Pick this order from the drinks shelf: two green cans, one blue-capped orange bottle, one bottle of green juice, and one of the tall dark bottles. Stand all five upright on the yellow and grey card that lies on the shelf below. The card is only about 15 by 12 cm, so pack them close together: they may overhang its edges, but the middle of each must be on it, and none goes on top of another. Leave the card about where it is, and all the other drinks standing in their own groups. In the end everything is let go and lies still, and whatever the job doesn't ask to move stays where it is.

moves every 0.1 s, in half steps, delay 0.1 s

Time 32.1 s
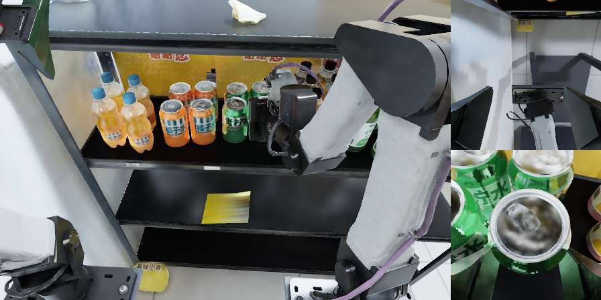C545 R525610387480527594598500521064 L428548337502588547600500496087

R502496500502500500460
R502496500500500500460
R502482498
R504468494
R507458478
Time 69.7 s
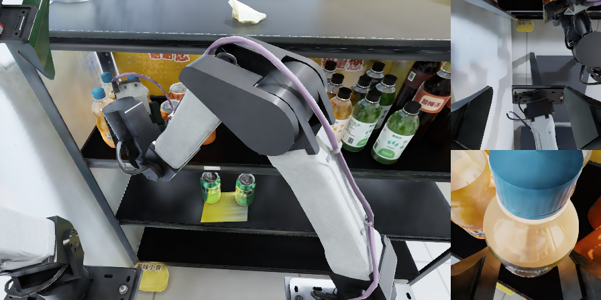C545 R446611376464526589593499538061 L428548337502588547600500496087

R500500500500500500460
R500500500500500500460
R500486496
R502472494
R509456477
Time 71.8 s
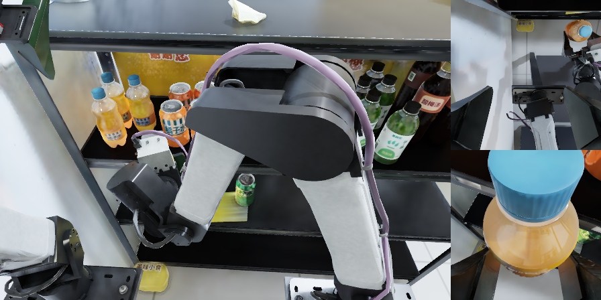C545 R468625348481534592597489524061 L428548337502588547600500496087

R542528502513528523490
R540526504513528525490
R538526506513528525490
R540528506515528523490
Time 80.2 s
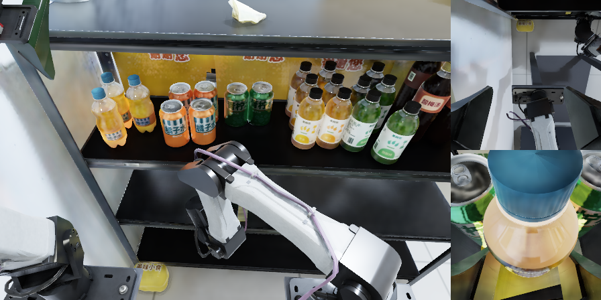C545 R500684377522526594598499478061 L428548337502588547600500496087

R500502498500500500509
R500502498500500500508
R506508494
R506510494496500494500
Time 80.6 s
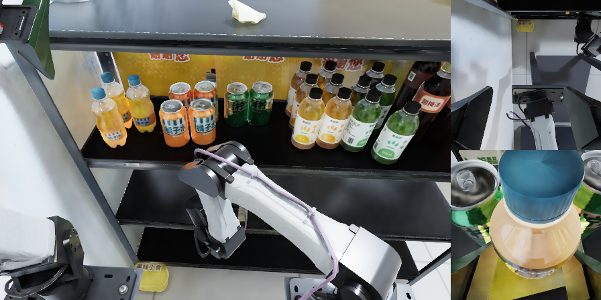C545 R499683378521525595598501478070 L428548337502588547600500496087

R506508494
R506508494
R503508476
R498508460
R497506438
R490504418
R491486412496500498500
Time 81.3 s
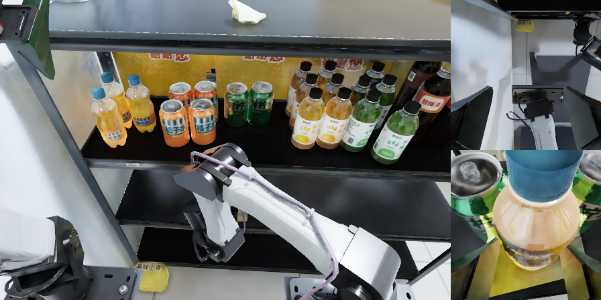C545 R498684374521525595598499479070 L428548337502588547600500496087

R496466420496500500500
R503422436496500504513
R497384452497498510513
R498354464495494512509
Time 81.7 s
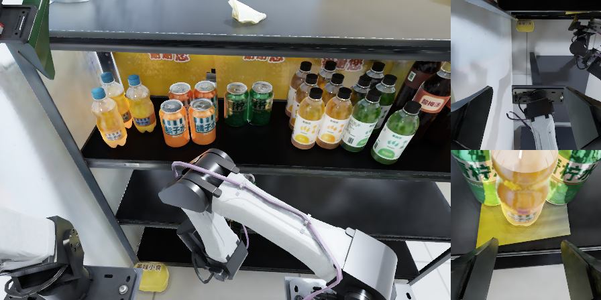C545 R499681359518529594598494483078 L428548337502588547600500496087

R504348470491492513500
R517356473486488509500
R523368475484486507500
R531384478482484505500
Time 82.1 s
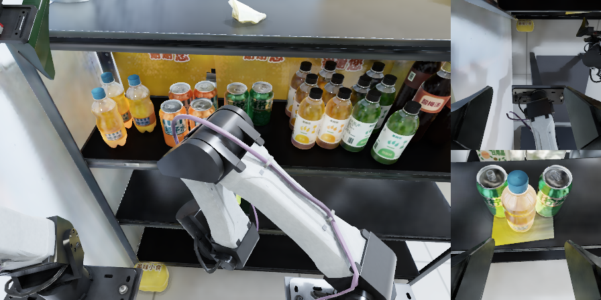C545 R501656355512533594599498487083 L428548337502588547600500496087

R541394482482484501500
R547406483484484497500
R551412481486482495500
R555424481486482493500
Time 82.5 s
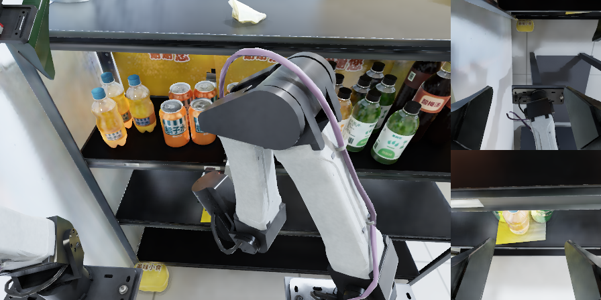C545 R507637353506537593600503492083 L428548337502588547600500496087

R559430483487482491500
R561438485489482491500
R565448482489482489500
R567458484489482489500
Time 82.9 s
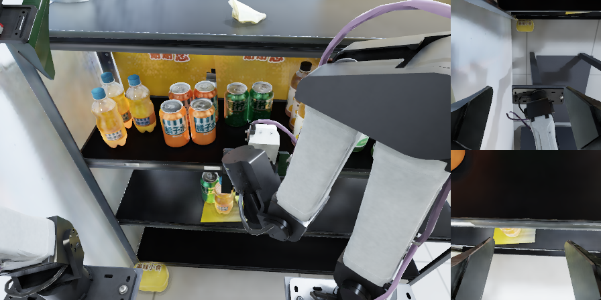C545 R517622354502538593600504496083 L428548337502588547600500496087

R567464486489482489500
R568474490489482489500
R564484491489482489500
R562492491489480491500
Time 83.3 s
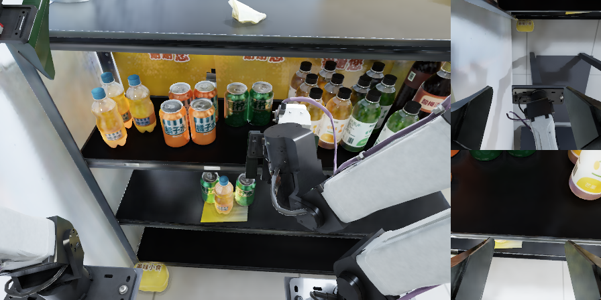C545 R529612356502536593600503497083 L428548337502588547600500496087

R558494491490480493500
R558494491492480494500
R553492489494480496500
R551494487496480498500
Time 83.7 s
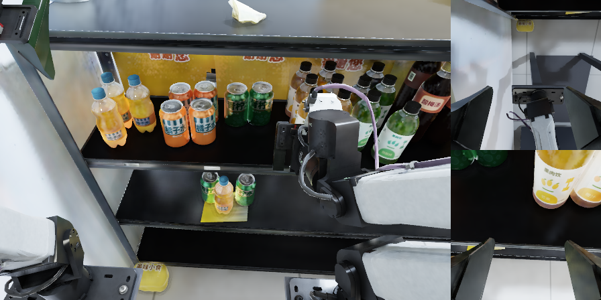C545 R544608357504538593600500496083 L428548337502588547600500496087

R549492485498480500500
R547492483500480500500
R547492481502480500500
R545492480506480502500
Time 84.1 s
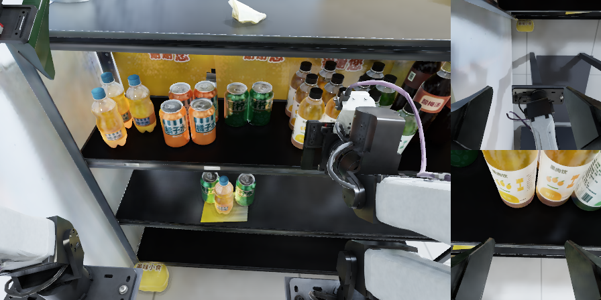C545 R558607356505539592600500494083 L428548337502588547600500496087

R543490478508480502500
R539490476510480501500
R537492474510480501500
R536496470512482501500
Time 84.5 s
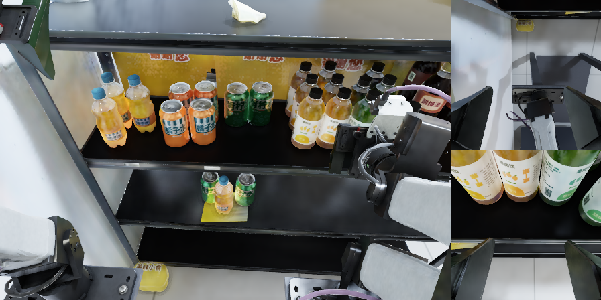C545 R571606352507537592600501492083 L428548337502588547600500496087

R536498470512482499500
R537492472516482497500
R539488476518482495500
R543484480522484493500
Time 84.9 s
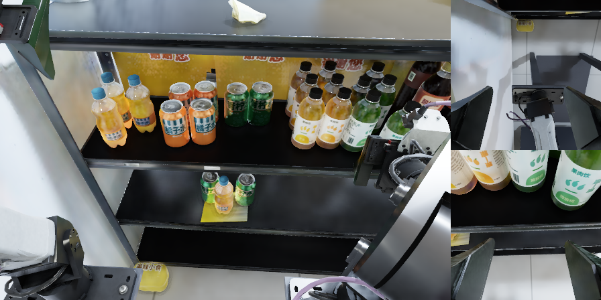C545 R583609346509537592599504489083 L428548337502588547600500496087

R547478485524484491500
R552470497525484489500
R555462511525484485500
R546456534523482483500
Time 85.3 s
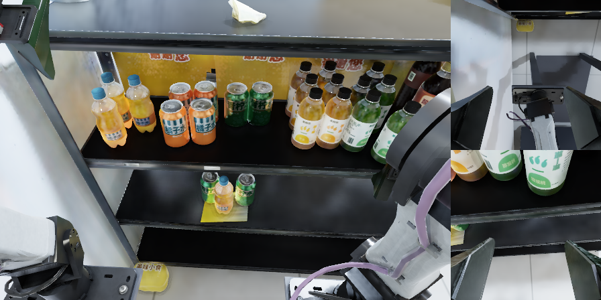C545 R592613341510534594599509487083 L428548337502588547600500496087

R531458546519484483500
R518460545517486485500
R506464544513488487500
R500468540512492491500
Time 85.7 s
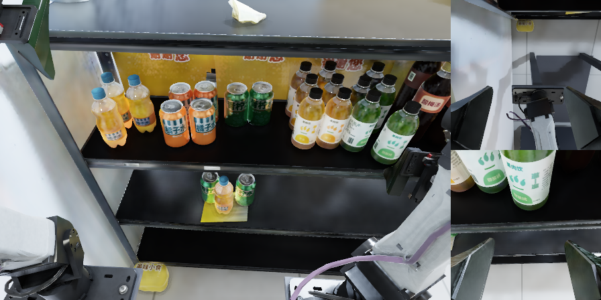C545 R598611345508528596599504490083 L428548337502588547600500496087

R500472538510494493500
R502476534508496498500
R506478530506498498500
R506476530506498498500
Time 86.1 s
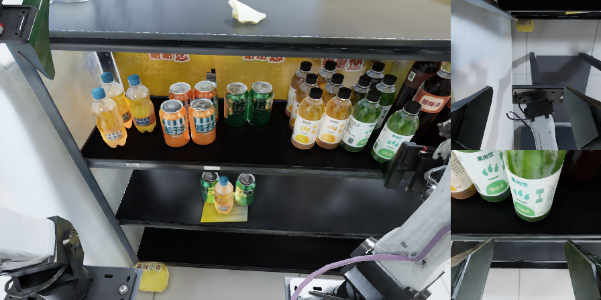C545 R598610349506527596600503493083 L428548337502588547600500496087

R504478530506498498500
R501480526506498500500
R501480520506498500500
R501480514506500498500
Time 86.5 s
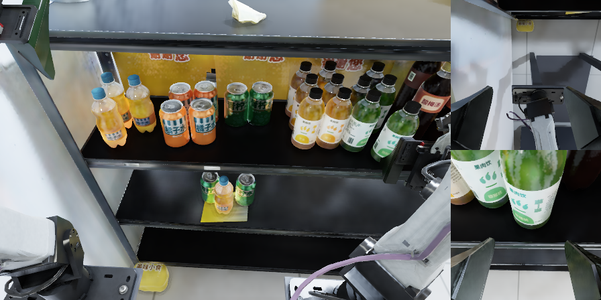C545 R599610352506527596600502493083 L428548337502588547600500496087

R501480512506498498500
R499480512506498498500
R499480510506498500500
R499482510506498500500
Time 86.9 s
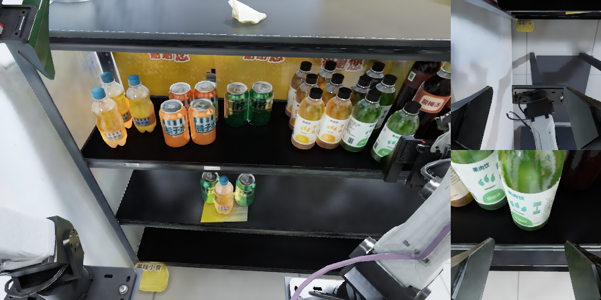C545 R599610353506527596600502493083 L428548337502588547600500496087

R500484508
R498488504
R498492502
R498494500
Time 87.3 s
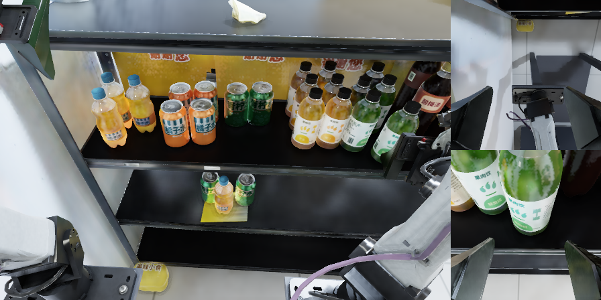C545 R599608354506525597600503493083 L428548337502588547600500496087

R498496500
R498496500
R498496500
R498496500
R498496500
hold
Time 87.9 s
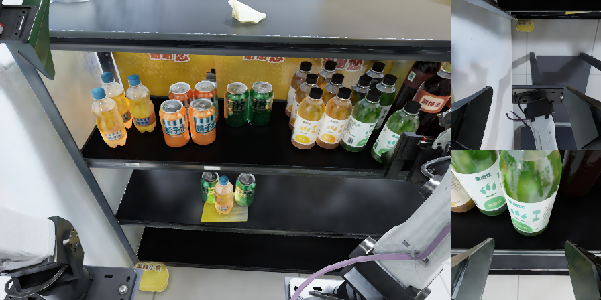C545 R599608354506524597600502493083 L428548337502588547600500496087

hold
hold
hold
R501504514
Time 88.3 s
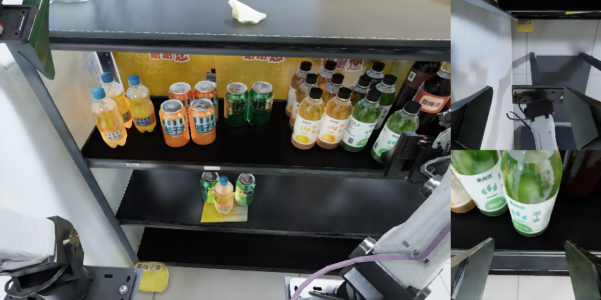C545 R599607354506524597600502493083 L428548337502588547600500496087

R506506528
R510508545
R517514551
R518520541496508502500
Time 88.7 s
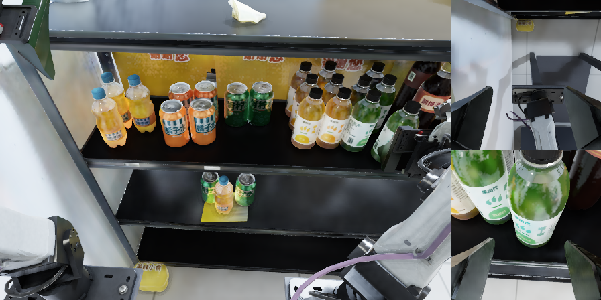C545 R598606359502523597600501498083 L428548337502588547600500496087

R520516533496510502500
R519516527496510502500
R519516525496510502500
R517518519496510502500
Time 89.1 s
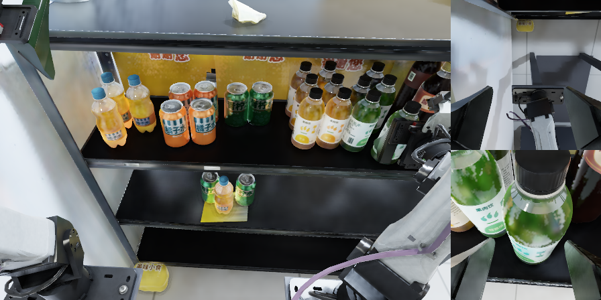C545 R599606365502523597600501498083 L428548337502588547600500496087

R515520515496510502500
R515518515496510502500
R515518517496510502500
R515518517496508502500
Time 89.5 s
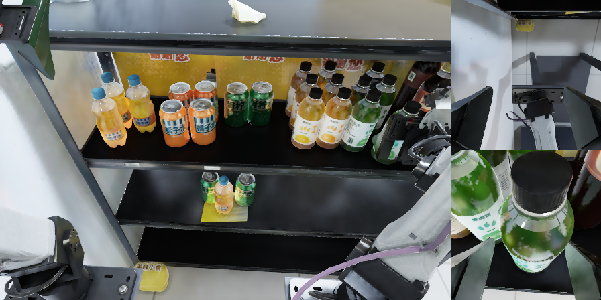C545 R599606368502523597600501498083 L428548337502588547600500496087

R515518515496508502500
R514520507496508502500
R514520503496508502500
R514520501496508504500
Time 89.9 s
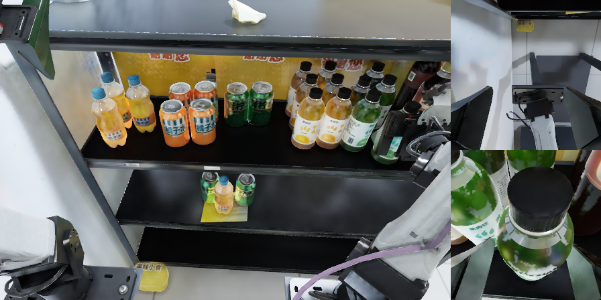C545 R599606370502522597600500498083 L428548337502588547600500496087

R512520501496508504500
R512518499496508502500
R512518499496508502500
R510516499496508502500
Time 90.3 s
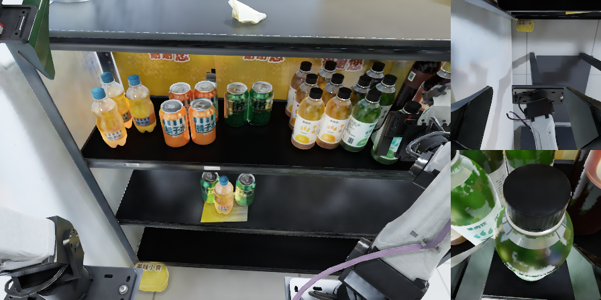C545 R600607370503523597600501497083 L428548337502588547600500496087

R508510500498506500500
R504504502
hold
hold
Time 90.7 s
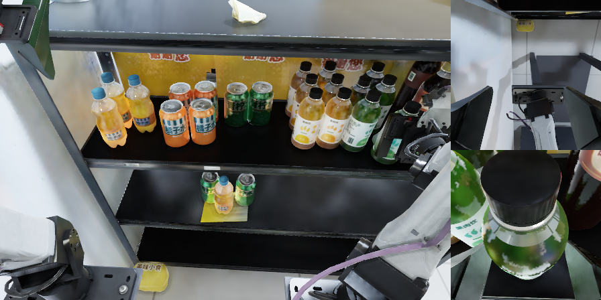C545 R601609370506524597600501493083 L428548337502588547600500496087

hold
hold
R498500498498498502460
R498502498498498502460
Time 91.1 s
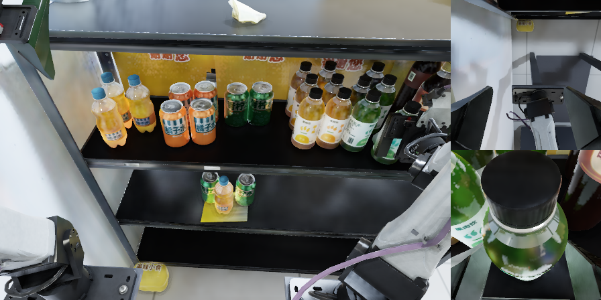C545 R601609370506524597600501493075 L428548337502588547600500496087

R498502498498498502460
R500502498498500500460
R500500498498500500460
R500502498498500502460
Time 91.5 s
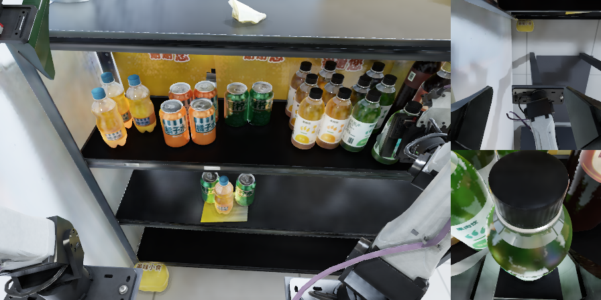C545 R601609370506524597600501494061 L428548337502588547600500496087

R500486494
R499472490
R492460472
R488448461
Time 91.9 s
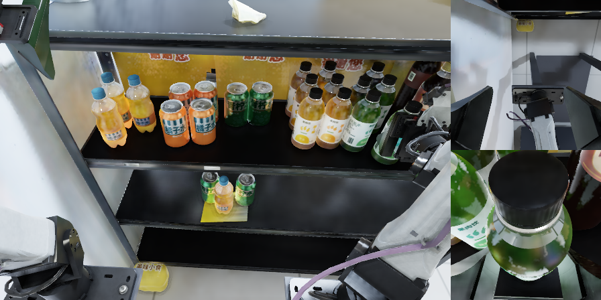C545 R600608370505526596600503494061 L428548337502588547600500496087

R473442451506502494490
R453442448508504492490
R430456458506504492490
R424462470506508494490
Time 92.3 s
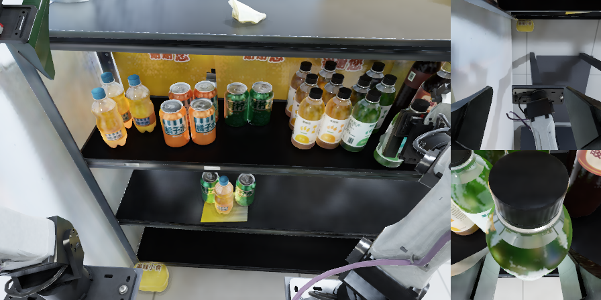C545 R596602362508528596599504490061 L428548337502588547600500496087

R421470482506510494490
R425476486506514496490
R431480490506518496490
R437480491506522496490
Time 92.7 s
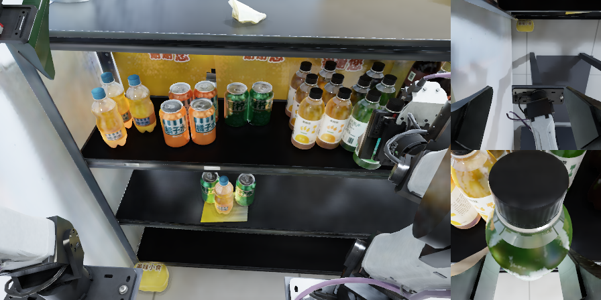C545 R581600359509530595600502490061 L428548337502588547600500496087

R445480491508524496490
R453480491510526497490
R461482488510526497490
R465480488510528497490
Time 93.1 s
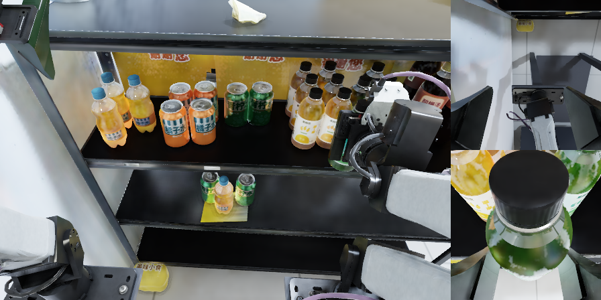C545 R566601358511532594599501489061 L428548337502588547600500496087

R465478488512526497490
R467478488514526499490
R469480484516528499490
R471482482516528501490
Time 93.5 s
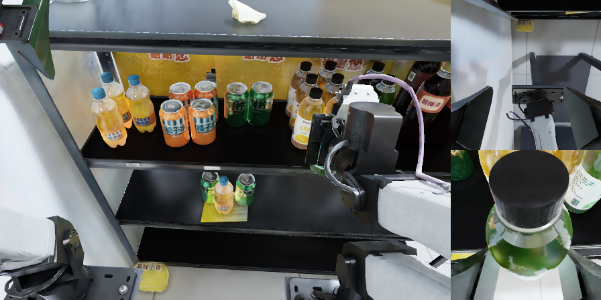C545 R555602355514535593599498486061 L428548337502588547600500496087

R469484480516528503490
R471486480518530503490
R471494478518530505490
R469506476516530505490
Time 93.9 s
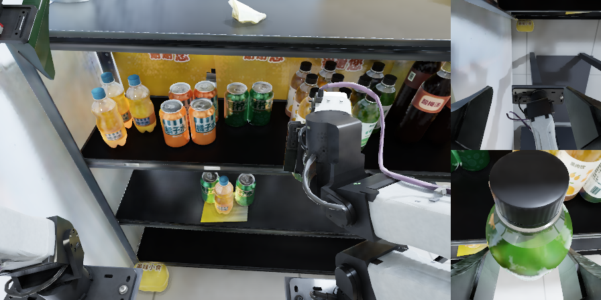C545 R544604352516535592599495484061 L428548337502588547600500496087

R473514477518532507490
R473516481521532509490
R473518489525532513490
R472518498527532515490
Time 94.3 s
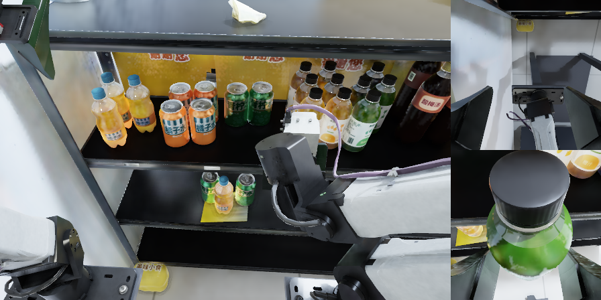C545 R536613346521537590598488482061 L428548337502588547600500496087

R468518506529530518490
R463514514531528520490
R457514520533526522490
R459520520533526520490
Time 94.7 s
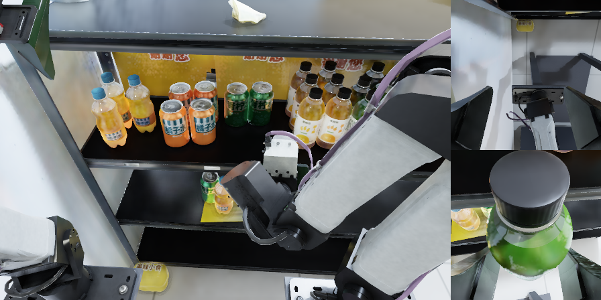C545 R530623343527537589596486477061 L428548337502588547600500496087

R463528520531524518490
R471532518529522514490
R475536517529520512490
R479538515529518510490
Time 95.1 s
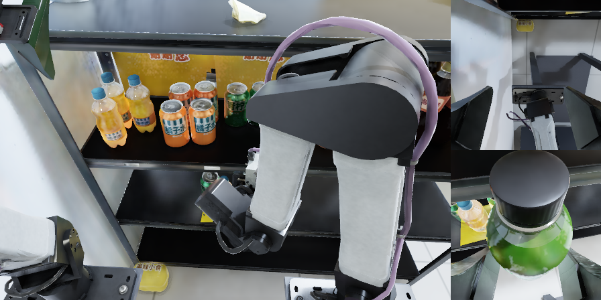C545 R522634344530536588595491471061 L428548337502588547600500496087

R483542515526516507490
R485542517526516505490
R489542517526516503490
R491544517524514501490
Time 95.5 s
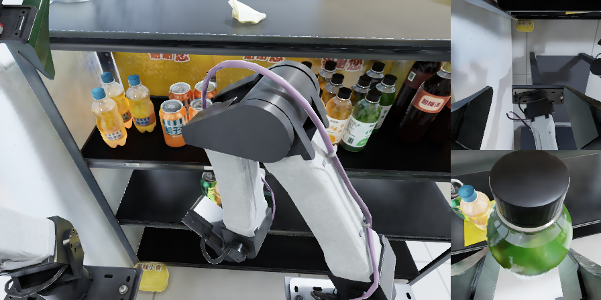C545 R517646346532534588595494468061 L428548337502588547600500496087

R495544516524514499490
R499546516522514497490
R501546516522512497490
R503546514522512493490
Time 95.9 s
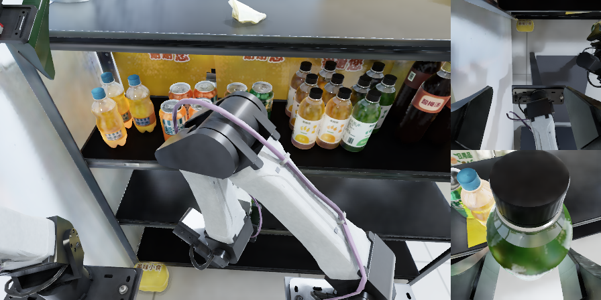C545 R511659348534533588594498465061 L428548337502588547600500496087

R514522507520510491490
R514516507520510491490
R520512507517510487490
R520520507517508485490
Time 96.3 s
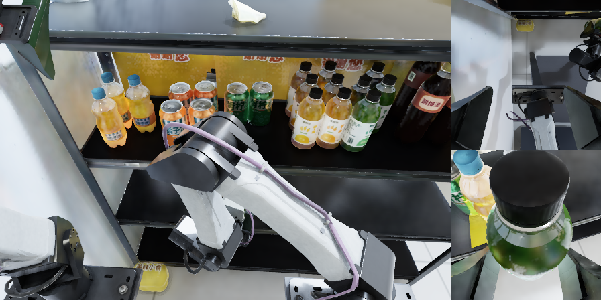C545 R508667350534532588593502463061 L428548337502588547600500496087

R528510502515508483490
R534502498515508483490
R530498500515508483490
R526498503515508485490
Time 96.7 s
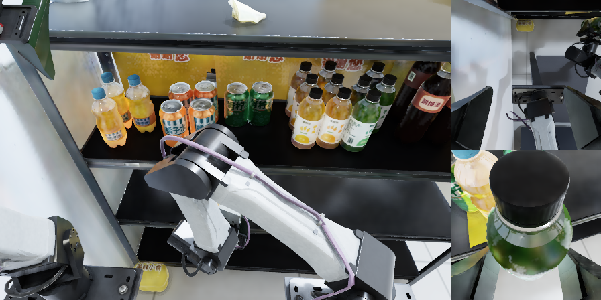C545 R506673351535532588593502462061 L428548337502588547600500496087

R530498500515508483490
R534496498513508481490
R536496498513508481490
R536496498513508481490
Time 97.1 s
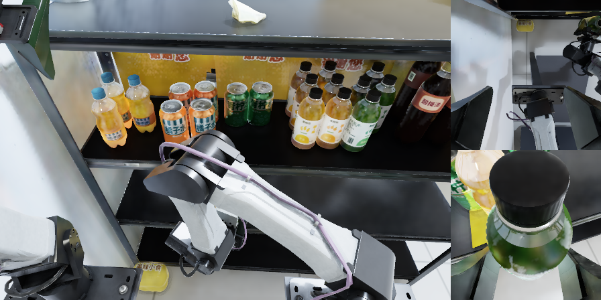C545 R505676352535532588592504462061 L428548337502588547600500496087

R536494498513508481490
R538488498513508481490
R540482496513506481490
R542478496513506481490
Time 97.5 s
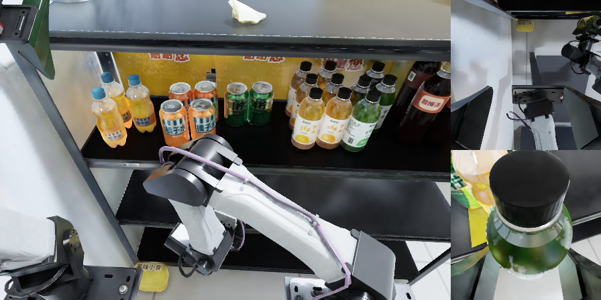C545 R504678352535532588592504462061 L428548337502588547600500496087

R542480496513506481490
R542480496513506481490
R536480498513506483490
R530480498511506485490
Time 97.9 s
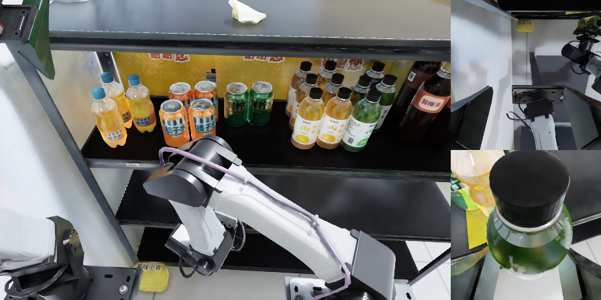C545 R505678352537530588592503461061 L428548337502588547600500496087

R522482499509504489490
R514486499508502492490
R510492499504502496490
R504496500
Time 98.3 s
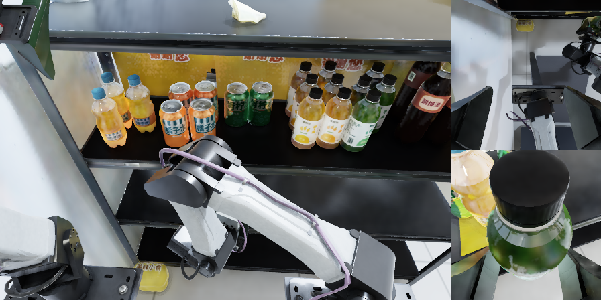C545 R508676352540524589591500459061 L428548337502588547600500496087

hold
hold
hold
R500502508
R505502516
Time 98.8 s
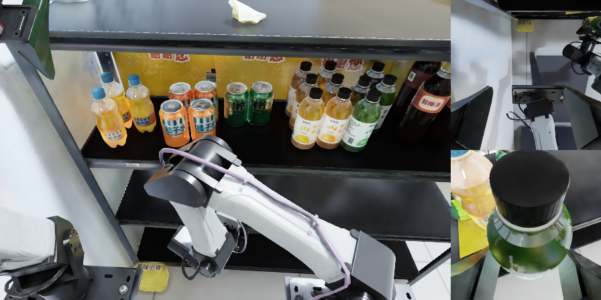C545 R509675352540523589591500459061 L428548337502588547600500496087

R509504526
R512506531
R512506537
R508506540
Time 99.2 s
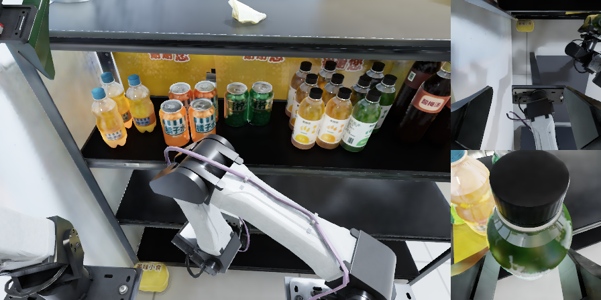C545 R511676355541522588591497458061 L428548337502588547600500496087

R502506546498496506490
R501506552498494508490
R499508556499492510490
R493506558501490512490
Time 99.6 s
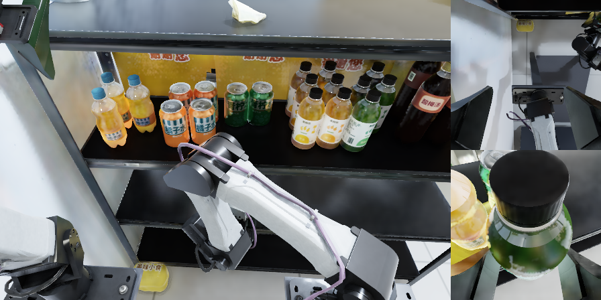C545 R516677360544521587590494456061 L428548337502588547600500496087

R485504557501490514490
R473500548503488514490
R464502544505488516490
R464508538505488518490
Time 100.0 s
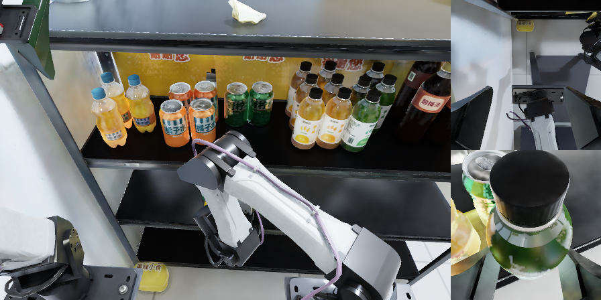C545 R520678364546522586589491455061 L428548337502588547600500496087

R472512536505488516490
R476508531503490516490
R474508529505490516490
R467508528505490518490
